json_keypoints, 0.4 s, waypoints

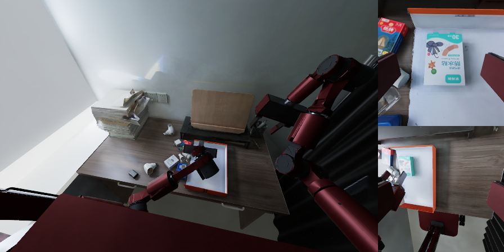R 573 -238 310, 11 25 -96, -1 -97 -26, 92. L 563 25 91, 62 -1 -78, -1 -100 1, 82. Base. Head 10 42. Camera 94 11 704, 73 13 -67, 18 -98 0
{"right": {"points": [559.8, -268.6, 424.9, 573.5, -184.1, 323.9, 572.9, -292.1, 295.3]}, "left": {"points": [488.4, 26.8, 185.3, 562.2, -25.6, 91.4, 563.6, 76.2, 90.9]}, "base": [0.0, 0.0, 0.000], "head": [0.175, 0.731]}

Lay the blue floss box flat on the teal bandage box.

{"right": {"points": [559.6, -268.8, 424.9, 573.4, -184.3, 323.9, 572.8, -292.4, 295.3]}, "left": {"points": [469.9, 40.5, 207.3, 543.6, -11.5, 113.3, 545.3, 89.8, 113.2]}}
